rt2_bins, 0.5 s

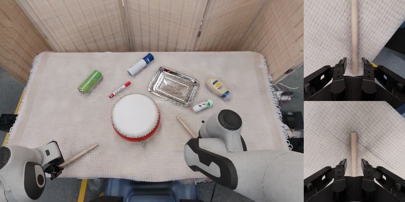R 372 -226 56, 0 1 -100, -63 77 1, 35. L 242 419 52, 0 0 -100, -83 -56 0, 35. Camera 222 -11 868, 39 2 -92, 3 -100 -1

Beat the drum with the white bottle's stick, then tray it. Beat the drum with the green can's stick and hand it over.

0 129 129 123 128 128 128 151 128 128 124 128 127 128 149
